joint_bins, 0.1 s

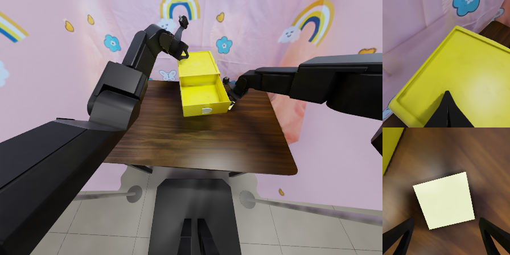R joints -73 29 105 -57 -85 9 53, 680 -214 36, 14 10 -99, 64 -77 2, 88. L joints 60 -6 -22 49 32 -36 -57, 793 46 234, 51 -58 -63, -76 -66 -1, 0. Torso joints 80. Base. Camera 220 24 512, 50 0 -86, 0 -100 0

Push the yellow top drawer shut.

127 143 126 97 131 106 120 162 128 128 128 128 128 128 128 0 128 128 128 128
